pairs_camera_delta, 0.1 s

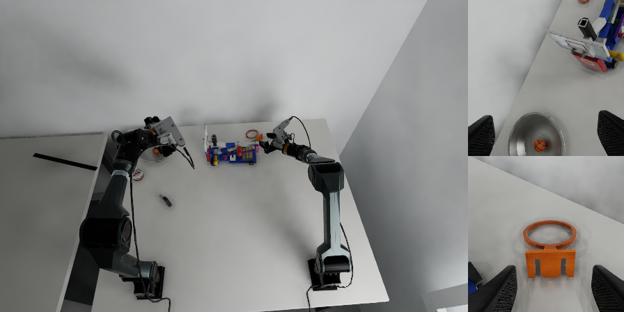R 147 -77 1263, -65 -26 72, 69 -59 42, 62. L -237 -74 958, 25 -17 95, 50 86 2, 85. Camera 1029, -1 -57 -82

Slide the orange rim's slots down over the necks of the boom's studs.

R: position x=-10 y=-7 z=+6 rotation rx=+0.4 ry=-0.1 rz=-0.2 grip=-1 | L: position x=+0 y=+0 z=+0 grip=+1
